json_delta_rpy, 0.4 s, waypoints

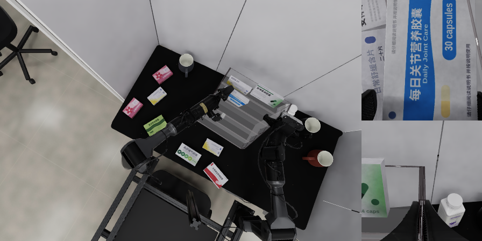R 477 -159 313, 90 -8 -42, -9 -100 0, 2. L 468 95 271, 89 -42 -17, -8 22 -97, 86. Camera 136 145 1065, 15 8 -98, 47 -88 0

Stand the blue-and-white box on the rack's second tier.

{"right": {"grip": 0.00}, "left": {"position": {"x": -16.7, "y": 9.0, "z": 9.8}, "rotation": {"roll": 0.2, "pitch": 0.0, "yaw": 0.3}, "grip": 0.87}}
